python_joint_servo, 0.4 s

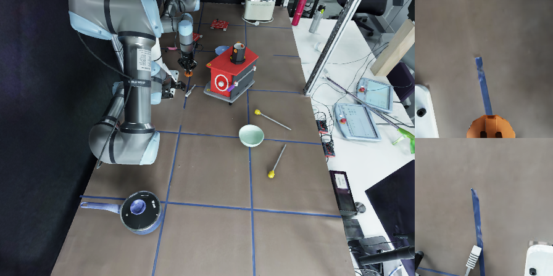R joints -5 -90 120 -48 70 178, 158 -140 86, 25 46 -85, -97 7 -24, 87. L joints -9 -125 -109 -82 -96 -163, 203 56 69, 0 1 -100, 98 -20 -1, 11. Camera 404 -1125 1024, -3 57 -82, 100 7 1
right.servo_j([-0.096, -1.569, 2.092, -0.843, 1.217, 3.114])
right.gripper.move(0.087)
left.servo_j([-0.155, -2.183, -1.897, -1.424, -1.671, -2.844])
left.gripper.move(0.011)

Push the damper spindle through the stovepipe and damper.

left.servo_j([-0.158, -2.187, -1.912, -1.409, -1.671, -2.842])
left.gripper.move(0.000)
